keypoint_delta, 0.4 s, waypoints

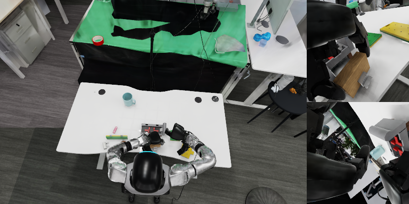R 158 1132 447, -2 78 63, -100 -7 6, 90, tips -15 31 131, -16 135 130, -48 45 63. L 33 1212 370, 1 100 1, -99 1 -16, 74, tips 2 -44 133, -1 -129 133, -40 -46 63. Camera 1255, 1 86 51, 100 -2 0

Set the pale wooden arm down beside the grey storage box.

R500500500506501500495500501t500500500i500500500 L500508500545499501459500488t500500500i500500500
